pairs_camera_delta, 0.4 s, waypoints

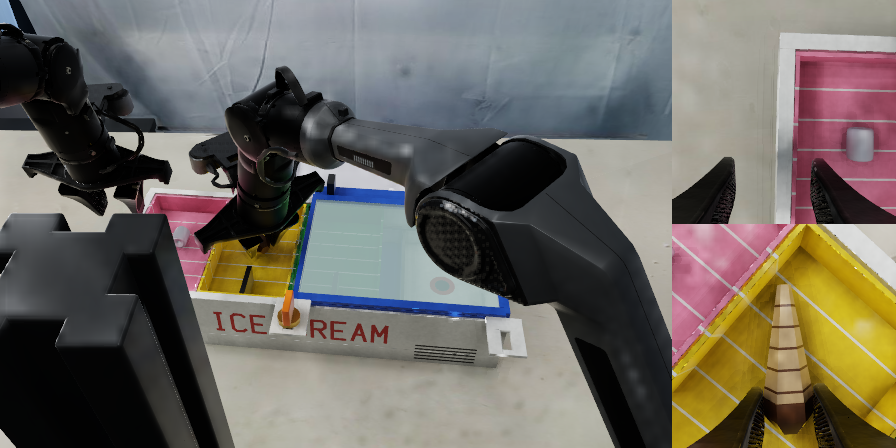R -95 21 744, -14 53 84, 79 -45 41, 25. L -266 -24 732, 4 55 83, 99 6 -8, 40. Camera 592, 0 -75 -66

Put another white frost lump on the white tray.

R: position x=-4 y=+4 z=+1 rotation rx=+0.6 ry=-0.4 rz=-0.5 grip=-25 | L: position x=+0 y=+0 z=+0 grip=+1
